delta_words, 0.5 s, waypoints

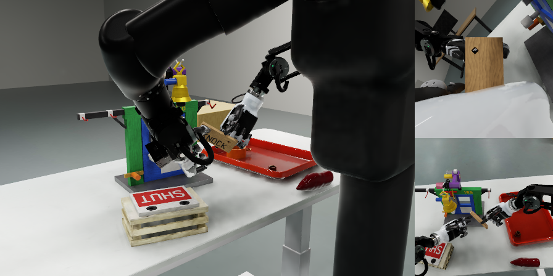R 37 258 968, -58 26 -77, -40 74 54, 49, tips -28 97 193, -35 173 214, -42 112 160, -63 117 152, -84 123 145. L -13 246 939, 49 -32 81, -41 73 54, 62, tips 22 106 188, 21 201 195, 32 129 148, 54 134 141, 75 138 136. Camera 391, 0 25 97, 100 0 0

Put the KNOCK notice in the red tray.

R right 20 down 10 away 30 tipaway 11 ccw 3 tipright 1 close 49 L left 40 near 40 tipnear 9 cw 18 tipleft 29 open 5i500500500
